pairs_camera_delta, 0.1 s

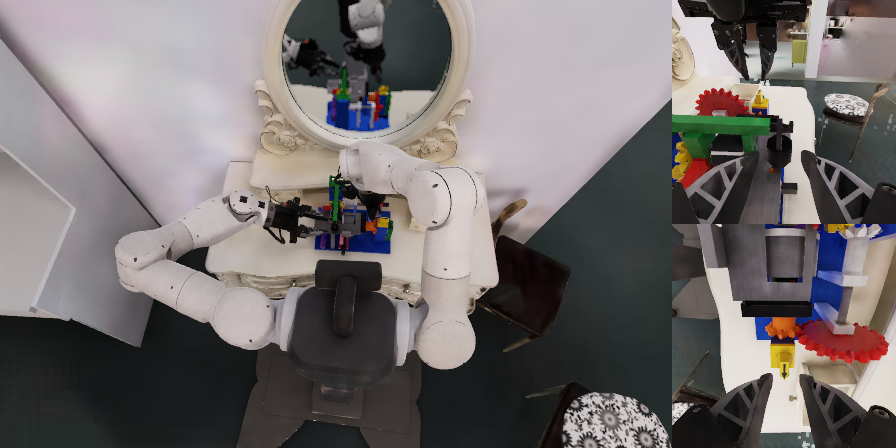R 133 -40 1202, 25 47 85, 6 -88 47, 26. L -41 5 1203, 93 21 31, -3 87 -49, 37. Camera 1242, 1 -47 -88

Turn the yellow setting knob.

R: position x=+0 y=+0 z=+0 rotation rx=+0.0 ry=-0.1 rz=+0.0 grip=+1 | L: position x=-9 y=-2 z=-1 rotation rx=+0.1 ry=-0.3 rz=-0.1 grip=+1
